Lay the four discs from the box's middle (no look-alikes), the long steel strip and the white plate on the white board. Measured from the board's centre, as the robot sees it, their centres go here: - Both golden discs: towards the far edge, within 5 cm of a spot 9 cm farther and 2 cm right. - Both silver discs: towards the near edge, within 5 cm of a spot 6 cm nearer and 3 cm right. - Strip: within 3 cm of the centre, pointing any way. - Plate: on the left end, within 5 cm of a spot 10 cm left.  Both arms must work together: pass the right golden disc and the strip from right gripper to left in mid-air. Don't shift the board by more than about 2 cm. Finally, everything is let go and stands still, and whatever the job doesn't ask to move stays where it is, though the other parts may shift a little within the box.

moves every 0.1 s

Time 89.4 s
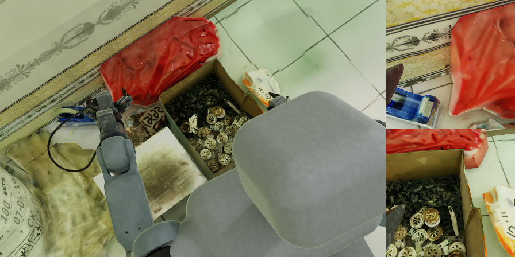C575 R550812359454558567583503555102e639737244 L432812366473557578595501532102e477768220

R489507496492501495490 L499507493495500499494
R478513492485502490490 L498514486490501497494
R459511492479503488477 L495520478484501495483e428476493
R451515491474504484482e524552673 L492525472480501494486e380450496
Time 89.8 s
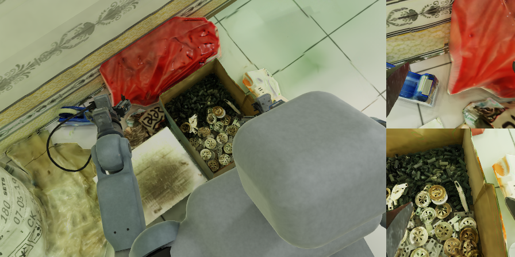C575 R543819356466577554587505549084e635747256 L433818361478569569595498532090e464764220

R446521487470500480472e498550708 L490535461473504495477e363426512
R450534478463499472481e452546703 L491544453468505494484e377417532
R458549475460498467477e423537682 L485550449465504494477e399417550
R462557476460496464486e408515683 L479551451465503495484e424422566
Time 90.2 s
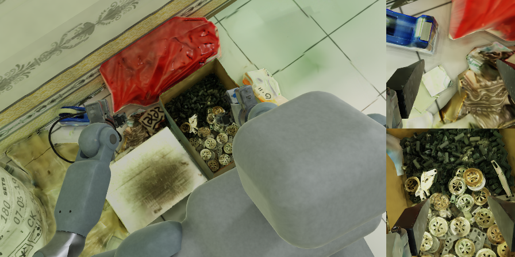C575 R524827351474592529590512542055e629760296 L434833348491591542596497527064e427741229

R468564482470494468492e415505646 L478548466478501499490e460453549
R475569492482494474500e425498607 L480545479489500502500e484480530
R487557505494496483500e449493565 L487535487496500502500
R497539507500499493500 L497524496
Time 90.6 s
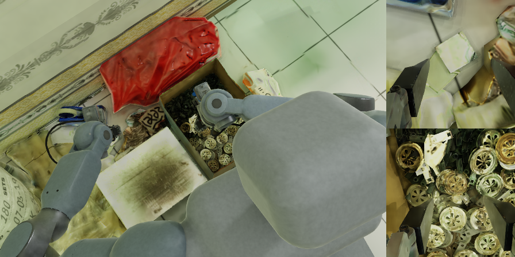C575 R515848347497600508589499545050e608762329 L429848340491595528596501527058e418731241

R500518501 L499511500
R499507498e497499505 L500505499e498497505
Re499498505 Le497495505
hold
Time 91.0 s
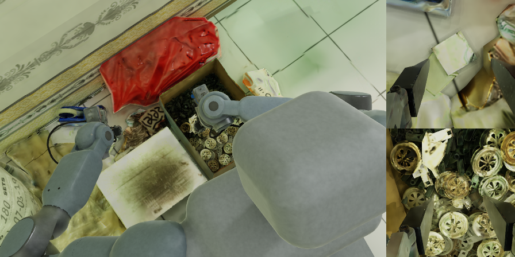C575 R514851346497600508589499545050e607762330 L430850341491596528596501526058e418731242

L497499499
L498500499
hold
hold
